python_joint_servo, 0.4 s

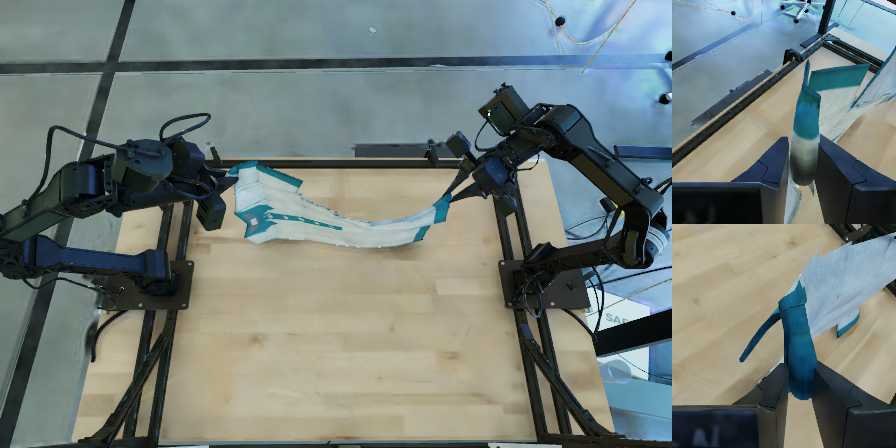R joints -46 74 82 -77 -43 -92, 106 -206 305, -28 68 -68, 66 65 37, 11. L joints 15 51 77 -58 -16 -17, 101 230 374, 45 -72 -52, -80 -59 12, 12. Camera -298 38 1049, 41 -1 -91, -1 -100 1
right.servo_j([-0.800, 1.291, 1.432, -1.339, -0.749, -1.602])
right.gripper.move(0.011)
left.servo_j([0.258, 0.889, 1.337, -1.014, -0.273, -0.304])
left.gripper.move(0.012)

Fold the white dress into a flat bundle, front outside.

right.servo_j([-0.707, 1.229, 1.369, -1.294, -0.690, -1.543])
right.gripper.move(0.000)
left.servo_j([0.116, 0.884, 1.327, -1.067, -0.353, -0.446])
left.gripper.move(0.000)
